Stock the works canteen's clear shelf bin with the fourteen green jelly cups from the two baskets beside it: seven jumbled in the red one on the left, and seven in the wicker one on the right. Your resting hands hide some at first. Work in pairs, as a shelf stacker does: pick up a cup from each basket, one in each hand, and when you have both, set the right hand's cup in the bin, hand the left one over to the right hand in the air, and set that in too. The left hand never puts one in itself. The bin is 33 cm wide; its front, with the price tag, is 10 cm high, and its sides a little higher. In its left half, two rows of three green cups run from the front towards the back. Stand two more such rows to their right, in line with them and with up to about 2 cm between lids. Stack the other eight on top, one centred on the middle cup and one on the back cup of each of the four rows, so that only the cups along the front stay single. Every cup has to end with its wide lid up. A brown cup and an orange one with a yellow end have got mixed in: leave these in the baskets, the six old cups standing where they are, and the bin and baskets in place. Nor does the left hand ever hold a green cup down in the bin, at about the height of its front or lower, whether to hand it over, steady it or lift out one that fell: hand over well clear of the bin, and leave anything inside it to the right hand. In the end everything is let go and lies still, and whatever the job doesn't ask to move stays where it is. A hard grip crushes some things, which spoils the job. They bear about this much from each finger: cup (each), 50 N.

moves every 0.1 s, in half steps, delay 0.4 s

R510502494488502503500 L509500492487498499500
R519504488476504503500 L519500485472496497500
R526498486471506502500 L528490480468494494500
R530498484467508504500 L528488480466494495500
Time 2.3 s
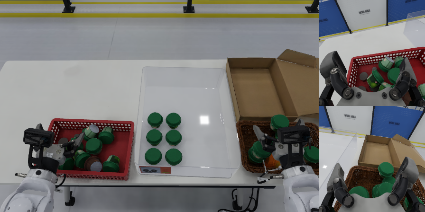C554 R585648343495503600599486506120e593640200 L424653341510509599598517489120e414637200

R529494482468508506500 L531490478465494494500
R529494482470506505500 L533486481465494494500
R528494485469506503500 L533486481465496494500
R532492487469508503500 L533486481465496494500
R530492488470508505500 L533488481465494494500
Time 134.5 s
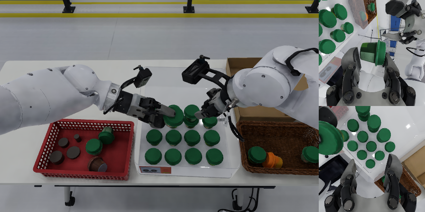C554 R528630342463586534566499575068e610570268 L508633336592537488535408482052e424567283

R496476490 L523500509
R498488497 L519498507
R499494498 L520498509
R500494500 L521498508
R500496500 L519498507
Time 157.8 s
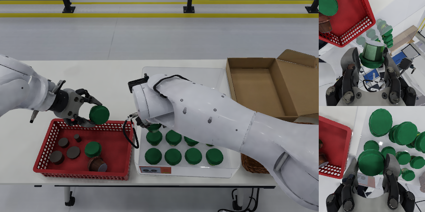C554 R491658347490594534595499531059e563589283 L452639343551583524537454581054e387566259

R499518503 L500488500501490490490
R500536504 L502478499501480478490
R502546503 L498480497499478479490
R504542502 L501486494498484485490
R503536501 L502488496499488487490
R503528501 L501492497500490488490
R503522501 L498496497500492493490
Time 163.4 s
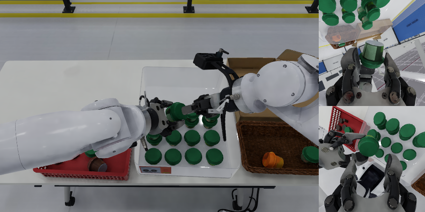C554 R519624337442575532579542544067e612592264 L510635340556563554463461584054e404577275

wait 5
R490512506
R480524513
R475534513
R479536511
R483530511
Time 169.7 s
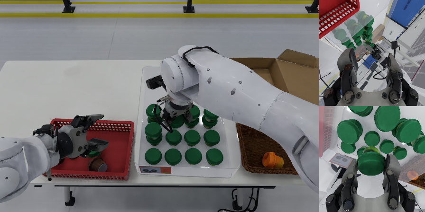C554 R509655346494599509588501547061e567581284 L459635329552555566498424564067e374575235

R499510498 L493510500
R502506499 L496506500e500510496
R501504497 L497504499e500510496
R499504498
R499504498
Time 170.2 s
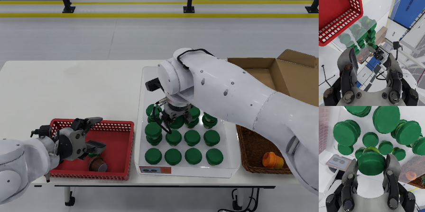C554 R509657347496600509588499548061e564580284 L458638329550557565503423564067e374575234

R499504498
hold
hold
hold
hold
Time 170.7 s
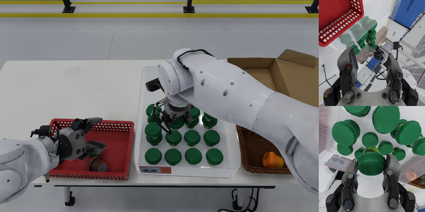C554 R509658347497600509588499548061e564580284 L458638328550557565503424564067e374576234

hold
R499520498 L496512500503506512500
R499538498499500503490 L488524500506512525500
R501550497 L490526499505512527500
R503544501 L493520500504510521500
R502536499 L497514499502508515500
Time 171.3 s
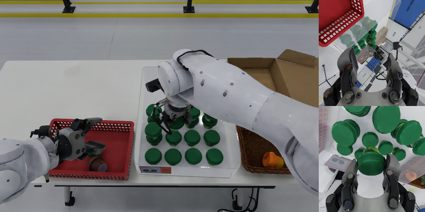C554 R509660346496599509588499548061e564582284 L456640329548559565510423563067e374576235

R502528499 L497512499503506512500
R503522501 L500510500504506510500
R501518502 L499510498501506509500
R501516502 L499512498502506511500
R503516501 L500512500503506512500
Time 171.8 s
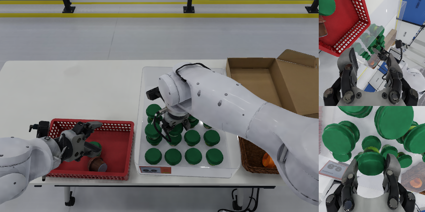C554 R509669346495600509588500548061e562586283 L454644329543564564527424559067e375576237

R503516501 L499512498500506512500
R503514501 L497512499502506511500
R501510502e493494500 L498506501502504506500
R502504503e496492500 L502504496
R505500504 L503502498
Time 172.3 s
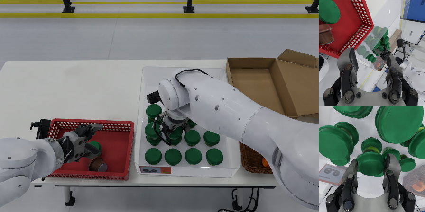C554 R509673346495600509588500548061e561588283 L453646329539567563536426557067e375576238

R506500501 L503500498
R506500501 L503500498
R504500502 L503500498
R504500502 L503502498
hold
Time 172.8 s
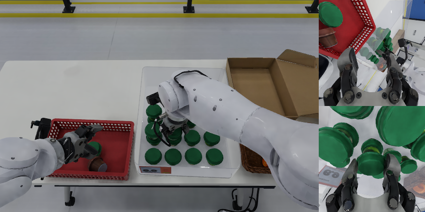C554 R509674346495599509588500548061e560588283 L453647329538568563539427556067e375576238

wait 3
R503500501498500501514 L496508498503506512509
R502500499498500501506 L491518496506512525509
R499478498500502496500 L488524496507516533507
R495458496500502493500 L485528495508518535500
R494434499503496501500 L488524496508516531500
R500424500503494508500 L490524495505514527500
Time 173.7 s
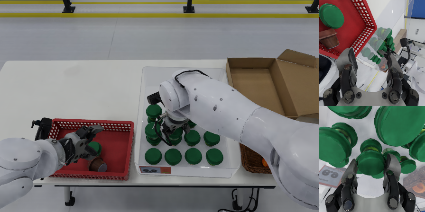C554 R510674347495600509588500548069e561587283 L452649328535570562548429552074e376577239

R503434501502494511500 L491516496505510523500
R499442498504496521500 L488520496504512526500
R501446494506498532500 L488524496506516532500
R512450497506506539500 L487526494508516535500
R512458493503510538500 L485526495508516535500
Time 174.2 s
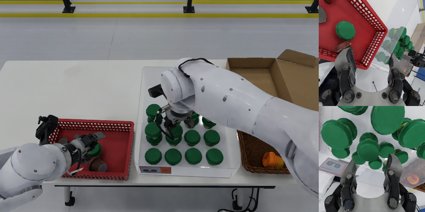C554 R511660346493599510587502549067e571581283 L448655327523574563573444540076e378577244

R517472489501516535500 L487528494505516535500
R519478488498520534500 L485528495507516533500
R523484488496522531500 L483526496508516535500
R527486490495524529500 L481528496506516536500
R527486490495526529500 L485530498508518535500
